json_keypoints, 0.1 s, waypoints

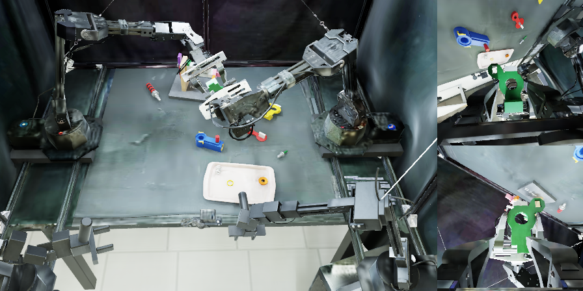R -19 -48 259, 89 5 -45, -25 87 -42, 46. L 28 -32 213, -61 -48 -63, 25 -87 43, 52. Camera -883 -16 1017, 65 -2 -76, -2 -100 0
{"right": {"points": [-126.3, -53.4, 313.0, -10.9, -76.7, 272.5, -27.7, -19.3, 245.2]}, "left": {"points": [101.4, 26.2, 289.0, 37.3, -63.0, 228.6, 19.5, -0.3, 197.9]}}

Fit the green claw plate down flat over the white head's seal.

{"right": {"points": [-127.8, -51.0, 308.9, -12.4, -75.3, 268.9, -29.2, -17.6, 240.5]}, "left": {"points": [106.9, 60.9, 304.3, 38.2, -10.6, 234.9, 30.1, 17.1, 221.6]}}
